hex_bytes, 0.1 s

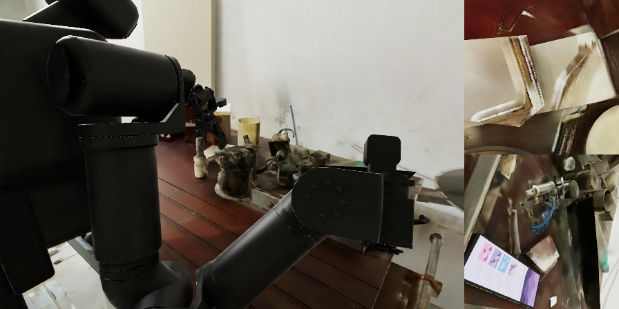R 272 357 489, 26 58 77, 95 -1 -31, 95. L -84 445 1072, 12 98 17, 84 0 -55, 87. Camera 478, 0 39 92, 100 0 0

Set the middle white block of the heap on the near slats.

8008008008008008000007FC8058078097F78086C1
